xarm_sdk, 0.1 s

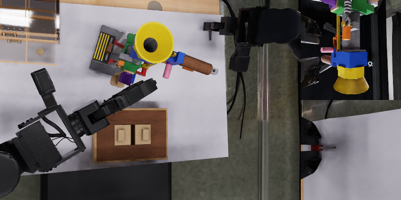R 574 -288 37, 26 0 -96, -1 100 0, 12. L 346 26 308, 49 -87 2, -4 0 100, 28. Camera 292 202 876, 4 -30 -95, -1 -95 30
right.set_servo_cartesian([573.6, -288.1, 36.9, -179.7, 15.2, -179.2])
right.set_gripper_position(119)
left.set_servo_cartesian([345.7, 26.1, 308.0, 89.0, -2.1, 29.1])
left.set_gripper_position(285)

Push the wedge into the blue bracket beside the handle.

right.set_servo_cartesian([573.3, -288.5, 64.9, -179.9, 15.3, -179.2])
right.set_gripper_position(0)
left.set_servo_cartesian([345.4, 25.9, 308.0, 89.0, -2.1, 29.1])
left.set_gripper_position(283)
